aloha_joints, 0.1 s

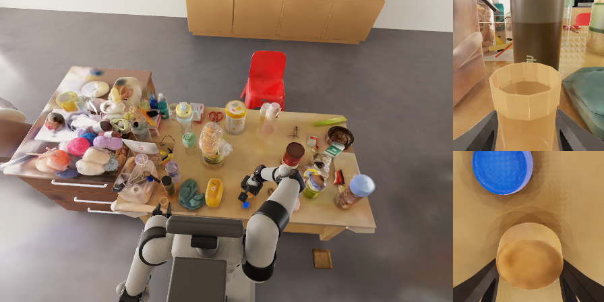R joints -66 22 -111 -61 -18 -15 -33, 399 -174 35, 0 -1 -100, 51 86 -1, 47. L joints 48 35 2 -101 18 -45 0, 294 278 43, 100 0 0, 0 -100 0, 45. Camera -165 -45 1263, 56 1 -83, 5 -100 2
[0.838, 0.605, 0.044, -1.757, 0.314, -0.781, 0.006, 0.50, -1.155, 0.386, -1.931, -1.063, -0.306, -0.254, -0.578, 0.53]

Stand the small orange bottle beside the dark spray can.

[0.829, 0.604, 0.036, -1.738, 0.321, -0.793, -0.009, 0.00, -1.132, 0.374, -1.925, -1.039, -0.317, -0.264, -0.568, 0.03]
